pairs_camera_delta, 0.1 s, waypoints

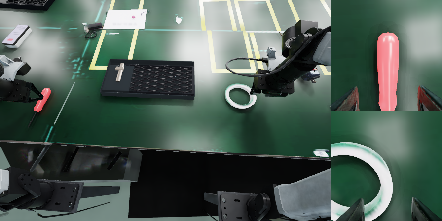R 328 -64 539, 6 27 96, 98 16 -10, 47. L -486 -53 560, 8 14 99, 99 7 -9, 58. Camera 521, -3 -44 -90

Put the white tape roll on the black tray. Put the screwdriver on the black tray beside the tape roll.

R: position x=+3 y=+7 z=+28 rotation rx=+0.1 ry=-0.2 rz=+0.1 grip=+1 | L: position x=+3 y=+4 z=+31 rotation rx=+0.7 ry=+0.0 rz=+0.6 grip=+1
